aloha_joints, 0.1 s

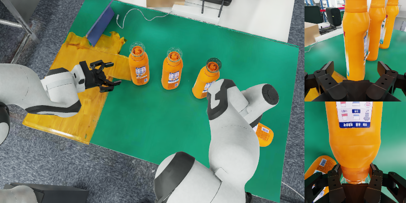R joints -39 27 14 -115 14 136 19, 544 -468 149, 5 27 -96, -98 20 1, 50. L joints -12 31 0 -124 -130 127 115, 616 2 163, 57 -75 -33, -80 -61 -1, 85. Camera 169 -266 1223, 32 7 -95, 23 -97 0
[-0.214, 0.538, 0.004, -2.161, -2.260, 2.222, 2.003, 1.00, -0.686, 0.476, 0.238, -2.007, 0.238, 2.372, 0.335, 0.59]

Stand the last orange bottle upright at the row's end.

[-0.214, 0.538, 0.004, -2.161, -2.260, 2.222, 2.002, 1.00, -0.807, 0.499, 0.302, -1.856, 0.436, 2.144, 0.247, 0.13]
